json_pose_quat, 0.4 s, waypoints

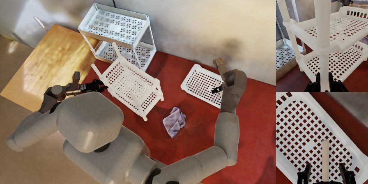R 585 -183 42, 19 23 -96, 75 -66 -1, 65. L 265 350 131, 70 -67 -26, -69 -72 0, 17. Camera 0 -347 1240, 25 41 -88, 57 -80 -20
{"right": {"position": [0.585, -0.183, 0.042], "rotation": [0.065, -0.902, -0.406, -0.134], "gripper": 0.065}, "left": {"position": [0.265, 0.350, 0.131], "rotation": [0.225, 0.737, -0.295, 0.565], "gripper": 0.017}}

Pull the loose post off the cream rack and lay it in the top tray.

{"right": {"position": [0.585, -0.185, 0.065], "rotation": [0.062, -0.902, -0.407, -0.135], "gripper": 0.066}, "left": {"position": [0.264, 0.350, 0.131], "gripper": 0.009}}
